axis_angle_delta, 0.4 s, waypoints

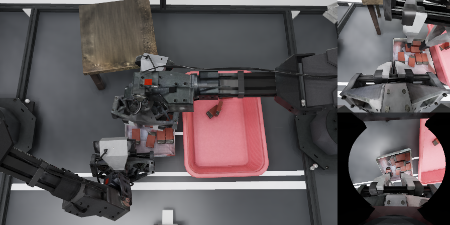R 9 48 100, -8 0 -100, -18 -98 1, 27. L -31 109 54, 75 3 -66, 5 -100 1, 2. Camera -172 0 795, 29 -1 -96, 0 -100 1

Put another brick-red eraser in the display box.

right position: 4.5 -8.6 1.3; rotation: 0.04 -0.10 -0.99 27.1; gripper: 3.3
left position: 0.0 0.0 0.0; rotation: 0.34 0.66 0.67 0.1; gripper: 0.0
